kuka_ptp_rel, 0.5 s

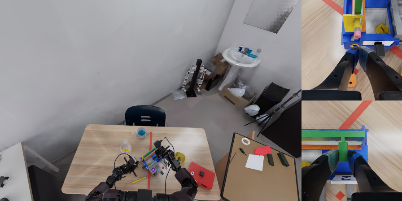R joints 36 24 -47 74 39 9 -39, 389 -52 118, 46 40 -79, 66 -75 1, 12. L joints -12 -41 41 79 -26 -21 0, 298 91 88, 56 -64 -53, -75 -66 0, 0. Camera -66 -15 1238, 67 3 -74, 5 -100 1

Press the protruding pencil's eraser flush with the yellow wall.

R: GRIP(0.0)
L: PTP_REL {A1 -2.95, A2 4.08, A3 0.84, A4 -2.41, A5 1.44, A6 0.27, A7 1.41}
